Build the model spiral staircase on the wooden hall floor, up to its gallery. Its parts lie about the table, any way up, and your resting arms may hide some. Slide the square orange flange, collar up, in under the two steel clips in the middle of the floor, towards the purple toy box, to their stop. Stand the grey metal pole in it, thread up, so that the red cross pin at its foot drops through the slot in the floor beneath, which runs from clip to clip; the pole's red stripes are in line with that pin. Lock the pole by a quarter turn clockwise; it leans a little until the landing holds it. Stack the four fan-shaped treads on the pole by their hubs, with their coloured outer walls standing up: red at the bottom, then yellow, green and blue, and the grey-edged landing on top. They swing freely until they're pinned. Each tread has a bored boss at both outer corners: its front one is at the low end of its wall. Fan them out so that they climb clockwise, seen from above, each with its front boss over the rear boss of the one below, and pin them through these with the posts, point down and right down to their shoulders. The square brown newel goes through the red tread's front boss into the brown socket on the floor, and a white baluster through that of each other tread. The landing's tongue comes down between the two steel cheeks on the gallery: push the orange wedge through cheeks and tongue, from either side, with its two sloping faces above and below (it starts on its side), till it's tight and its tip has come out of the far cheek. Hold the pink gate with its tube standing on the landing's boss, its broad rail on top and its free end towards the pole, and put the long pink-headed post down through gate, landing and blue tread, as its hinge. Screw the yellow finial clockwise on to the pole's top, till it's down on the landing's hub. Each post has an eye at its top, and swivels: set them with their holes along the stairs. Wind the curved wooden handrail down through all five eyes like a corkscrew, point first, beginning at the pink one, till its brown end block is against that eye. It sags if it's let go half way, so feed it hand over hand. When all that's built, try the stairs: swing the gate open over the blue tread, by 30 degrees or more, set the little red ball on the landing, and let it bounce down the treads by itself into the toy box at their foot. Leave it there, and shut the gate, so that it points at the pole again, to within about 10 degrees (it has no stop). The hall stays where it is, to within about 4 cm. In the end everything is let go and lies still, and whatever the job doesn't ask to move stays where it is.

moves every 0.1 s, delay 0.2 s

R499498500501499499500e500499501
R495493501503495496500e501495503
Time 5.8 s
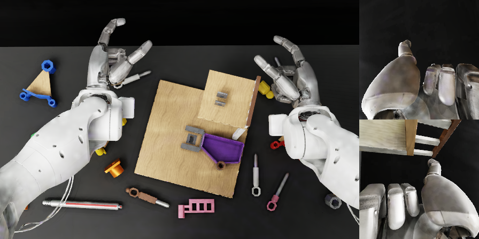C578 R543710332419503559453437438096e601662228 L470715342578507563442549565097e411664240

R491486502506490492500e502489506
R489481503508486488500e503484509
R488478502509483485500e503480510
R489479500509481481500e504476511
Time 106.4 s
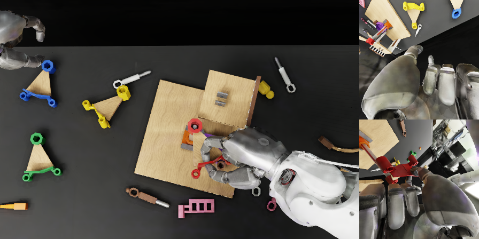C578 R507699271432571483516492402002e614636225 L421695330528596505490498599030e388630229

R499503500
R500504499498500499500
R500504499
R500504500
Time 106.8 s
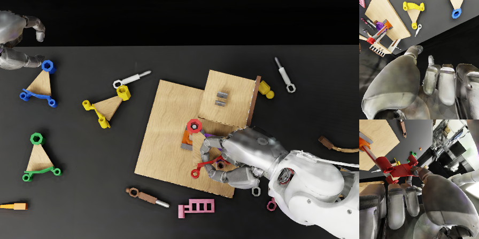C578 R507700270432571482516491402002e614637226 L421695330528596505490498599030e388630229

R501503500
hold
hold
hold
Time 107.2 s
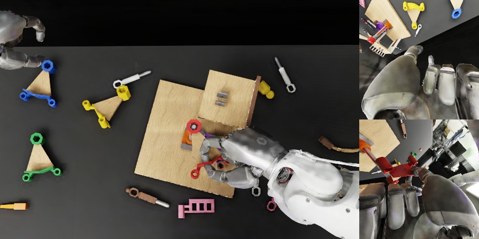C578 R507701271432571482516490402002e613637226 L421695330528596505490498599030e388630229

R500505499
R500509499
R500510499
R500509499
R500509499
R500510500
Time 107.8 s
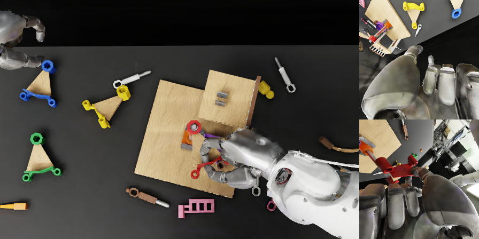C578 R507705271432571482516490402002e612639227 L421695330528596505490498599030e388630229

R500508499
R500508499
R500509499
R500510499
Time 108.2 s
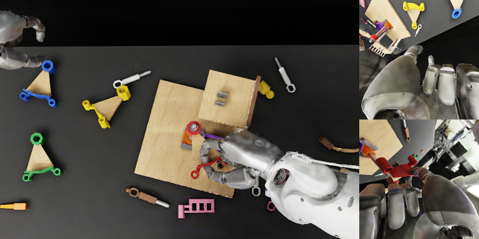C578 R507709271432571482516490402002e611640228 L421695330528596505490498599030e388630229

R500510499
R499510499
R499510499
R500509499
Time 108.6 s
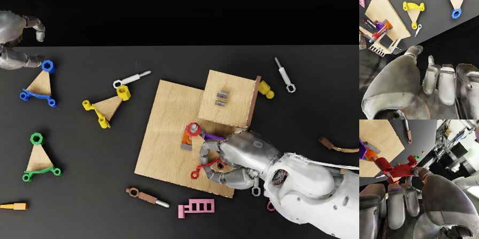C578 R507712271432571482515490402002e610642229 L421695330528596505490498599030e388630229

R500509499
R500510499
R500510499499500500500
R500508499
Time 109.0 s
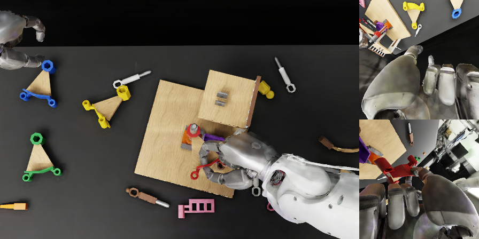C578 R507716271432571482515490402002e609644229 L421695330528596505490498599030e388630229

R500508499
R500509499
R499509499
R499510499
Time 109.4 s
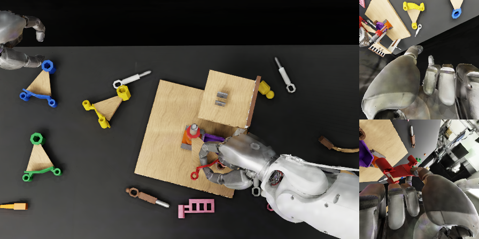C578 R507720271432571482515490402002e608646230 L421695330528596505490498599030e388630229

R500510499
R500509498
R500510498
R500510499
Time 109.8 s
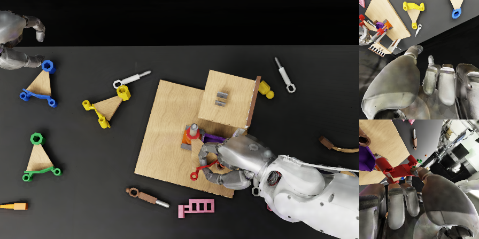C578 R507724271432571482515490402002e607648231 L421695330528596505490498599030e388630229

R499509499
R499508499
R500507499
R500506499
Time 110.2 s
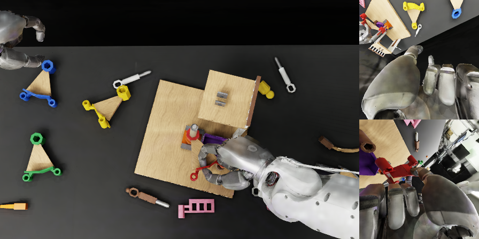C578 R507728271432571482515490402002e606650231 L421695330528596505490498599030e388630229

R500506498
R500504498
R500504499
R499505499
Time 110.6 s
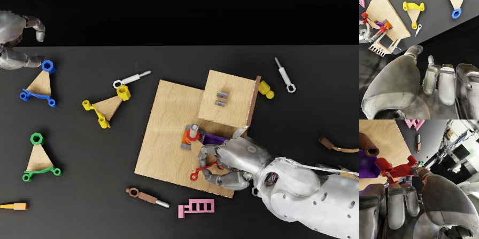C578 R507730271432571482515490402002e605651232 L421695330528596505490498599030e388630229

R499505499
R500504499
R500504498501500500500
R500504498
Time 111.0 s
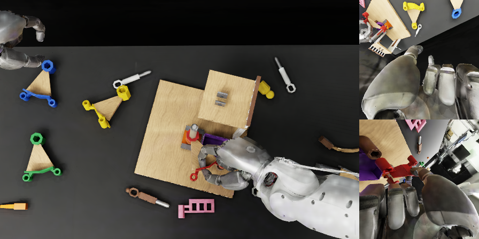C578 R507731271432571482515490402002e604652232 L421695330528596505490498599030e388630229

R500504499
R500504499
R499504499501499500500
R499504499
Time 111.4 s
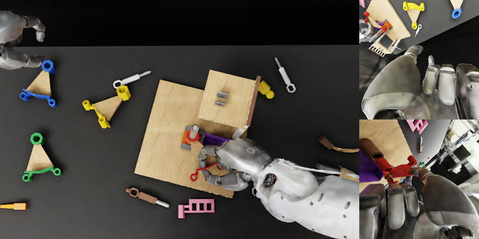C578 R507733271432571483515491402002e603653232 L421695330528596505490498599030e388630229

R500504499
R500504499
R500502499
hold
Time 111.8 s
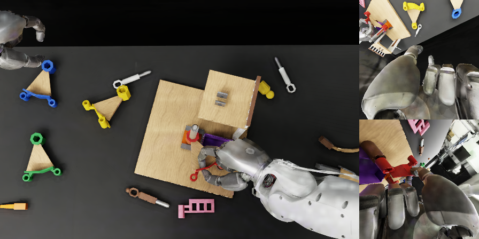C578 R507735271432572483516492402002e603654232 L421695330528596505490498599030e388630229

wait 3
R500500499501500500514
R500500499501500500507
R501499500500500500512
R501498501500500501512
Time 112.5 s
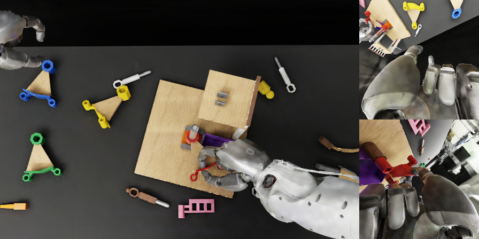C578 R507735270432572483516492402007e603654232 L421695330528596505490498599030e388630229

R501498501500500501508
R501498502
R507491504
R512485505
